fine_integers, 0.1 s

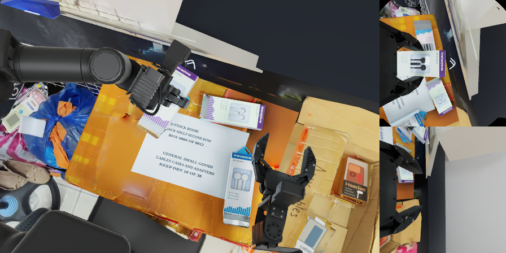R 485 -286 211, 96 12 -27, 12 -99 0, 101. L 485 54 104, 29 -6 -96, -13 -99 2, 80. Camera 246 -118 1001, 19 9 -98, 44 -90 0
48500,-28586,21139,-24370,-1504,-18566,10056,48549,5402,10374,30629,-1898,4552,8016

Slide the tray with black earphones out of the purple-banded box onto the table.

48497,-28572,21122,-24371,-1506,-18561,9993,49272,4757,11489,29943,-2579,7443,6624
